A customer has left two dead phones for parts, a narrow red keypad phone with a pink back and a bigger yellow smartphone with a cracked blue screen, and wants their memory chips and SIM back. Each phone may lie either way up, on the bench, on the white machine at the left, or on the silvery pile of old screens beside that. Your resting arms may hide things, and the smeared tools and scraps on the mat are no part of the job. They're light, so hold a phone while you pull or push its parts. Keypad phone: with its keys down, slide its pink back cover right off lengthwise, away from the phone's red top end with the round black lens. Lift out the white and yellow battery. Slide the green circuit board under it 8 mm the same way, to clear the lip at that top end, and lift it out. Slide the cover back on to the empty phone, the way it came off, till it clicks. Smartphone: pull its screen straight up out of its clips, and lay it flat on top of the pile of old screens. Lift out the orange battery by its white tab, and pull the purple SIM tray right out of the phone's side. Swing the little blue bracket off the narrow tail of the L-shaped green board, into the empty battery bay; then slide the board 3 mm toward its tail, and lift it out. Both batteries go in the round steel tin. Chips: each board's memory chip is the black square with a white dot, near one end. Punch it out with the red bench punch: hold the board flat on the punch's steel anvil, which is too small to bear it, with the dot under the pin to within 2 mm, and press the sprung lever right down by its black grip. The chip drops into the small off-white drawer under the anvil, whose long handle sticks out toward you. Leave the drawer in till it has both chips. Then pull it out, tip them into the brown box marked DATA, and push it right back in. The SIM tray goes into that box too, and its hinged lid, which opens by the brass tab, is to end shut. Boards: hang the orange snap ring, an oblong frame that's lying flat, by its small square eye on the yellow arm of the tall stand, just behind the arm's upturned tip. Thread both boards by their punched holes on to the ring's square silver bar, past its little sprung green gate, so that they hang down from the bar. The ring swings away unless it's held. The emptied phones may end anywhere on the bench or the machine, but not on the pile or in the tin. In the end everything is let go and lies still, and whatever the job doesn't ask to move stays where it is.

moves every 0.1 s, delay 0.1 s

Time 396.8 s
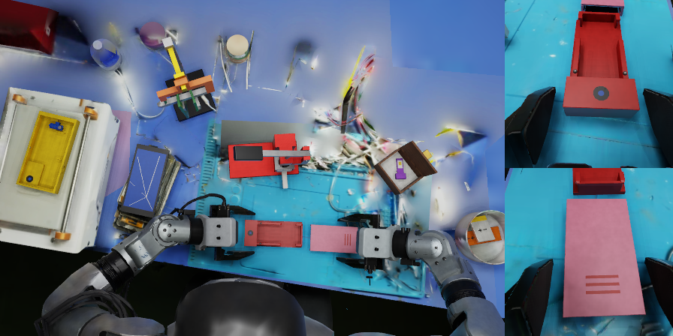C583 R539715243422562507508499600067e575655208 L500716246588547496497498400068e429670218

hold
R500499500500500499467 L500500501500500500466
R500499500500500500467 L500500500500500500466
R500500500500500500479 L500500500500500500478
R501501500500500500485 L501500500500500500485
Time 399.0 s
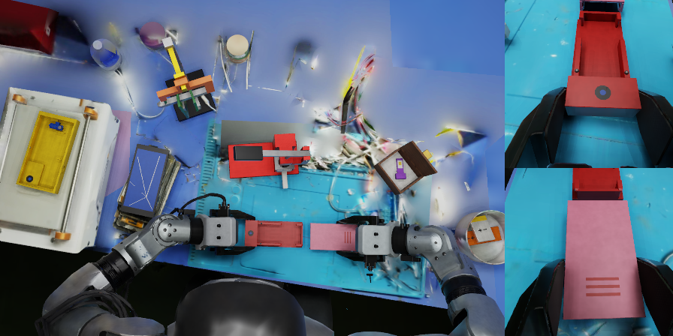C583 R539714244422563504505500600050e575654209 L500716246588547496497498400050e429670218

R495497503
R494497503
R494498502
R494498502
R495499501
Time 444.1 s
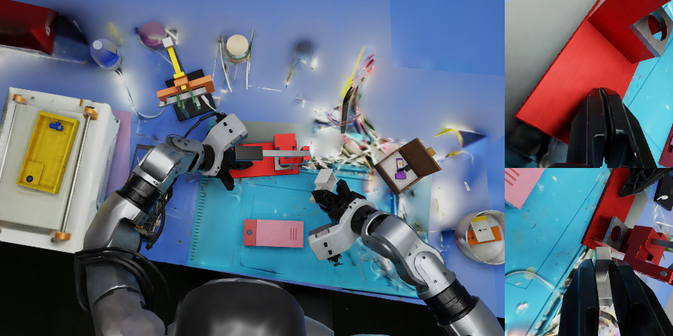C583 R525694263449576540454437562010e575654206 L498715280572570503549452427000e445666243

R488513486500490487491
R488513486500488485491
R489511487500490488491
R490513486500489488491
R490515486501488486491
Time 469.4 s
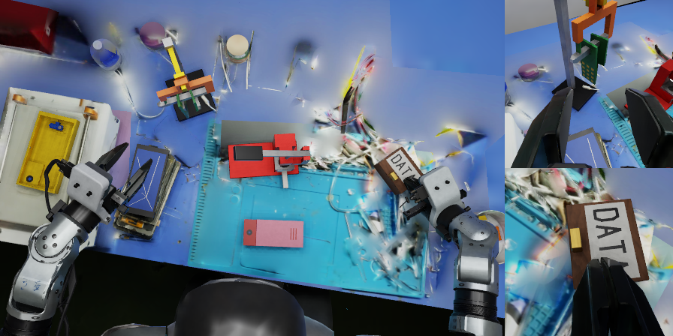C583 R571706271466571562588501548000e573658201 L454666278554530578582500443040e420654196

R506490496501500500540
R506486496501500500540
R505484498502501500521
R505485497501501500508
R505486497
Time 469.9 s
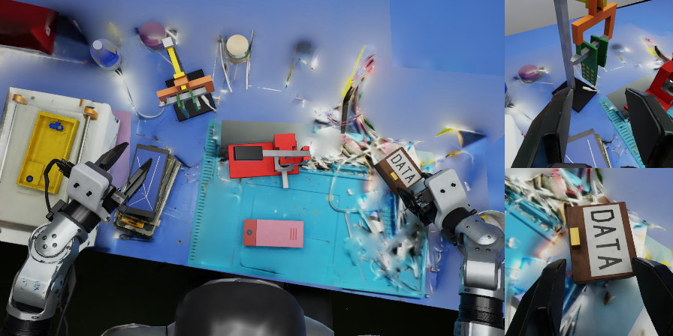C583 R572702270466570563588500548049e574656199 L454666278554530578582501443040e420654196

R506487497
R505489497
R505491498501501500500
R505493497503501501500
R507494497505500503500
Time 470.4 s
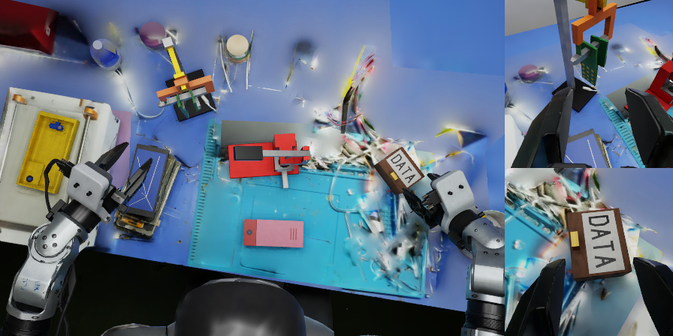C583 R574699269466569564588500547049e574655197 L454666278554530578582501443040e420654196

R507494497506500503500
R509495497506501503500
R508496496505501502500
R508496497505501502500
R507497497504501502500
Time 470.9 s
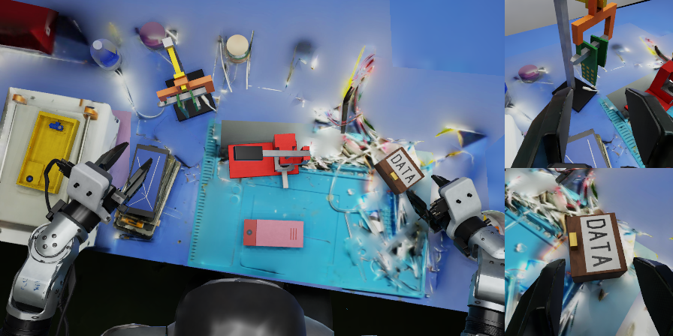C583 R575697268463562569588500548049e573656195 L454666278554530578582501443040e420654196

R507497496504501502500
R508498496504501502500
R508498496504501502500
R508498496504501502500
R508497496505501502500
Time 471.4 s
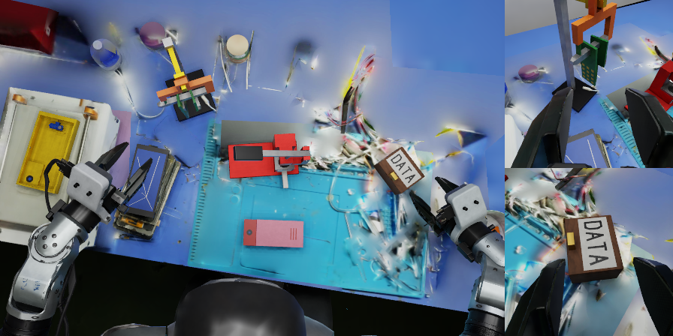C583 R576697267460556573588500548049e572658194 L454666278554530578582501443040e420654196

R508496496505501502500
R508497496505501502500
R507497497504501502500
R505498498
R504498498
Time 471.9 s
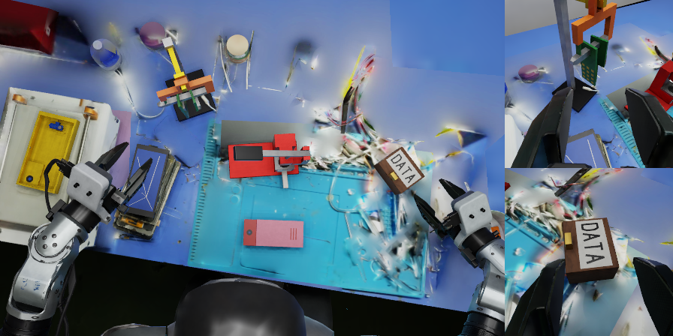C583 R577696267459550576588500548049e571659194 L454666278554530578582501443040e420654196

R503498498
R504498498
R504499498
R503499498
R503499498
R503499498
R503499498
R503499498
R503499498
R503499498
R503499499
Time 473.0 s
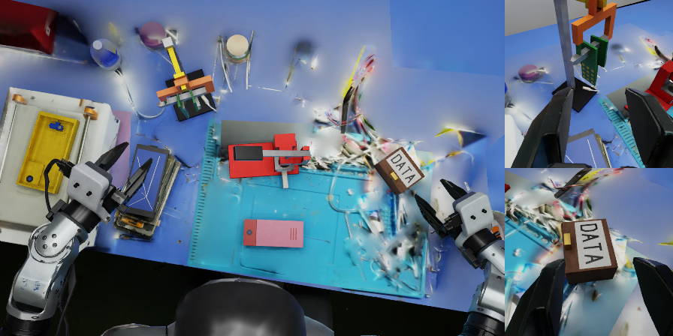C583 R578696266459550576588500547049e571659194 L454666278554530578582501443040e420654196

R502500499
hold
hold
hold
hold
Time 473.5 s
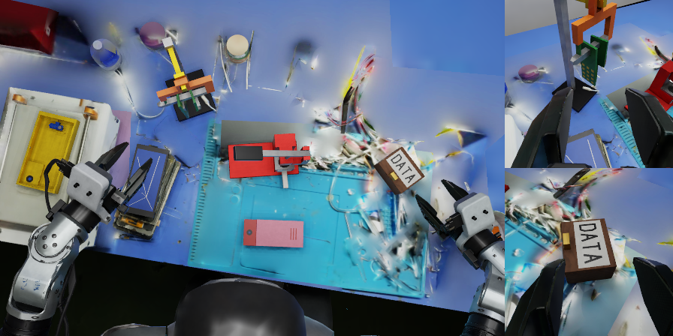C583 R578696266459550577588500547049e571659194 L454666278554530578582501443040e420654196

hold
hold
hold
hold
hold
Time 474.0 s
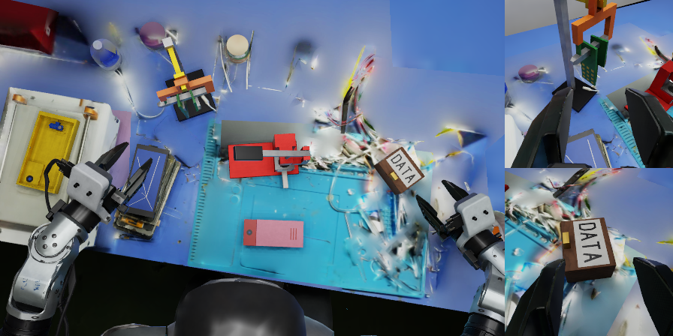C583 R578696266459550577588500547049e571659194 L454666278554530578582501443040e420654196

hold
hold
hold
hold
hold
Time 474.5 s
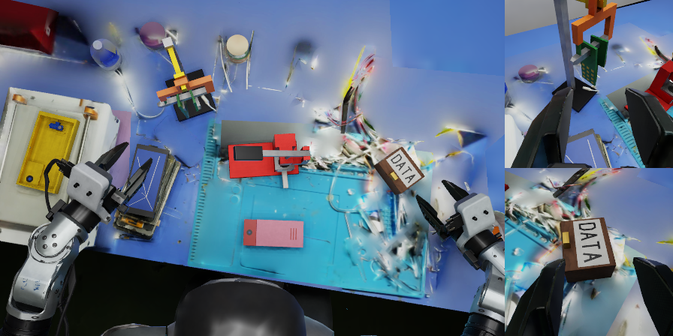C583 R578696266459550577588500547049e571659194 L454666278554530578582501443040e420654196

done
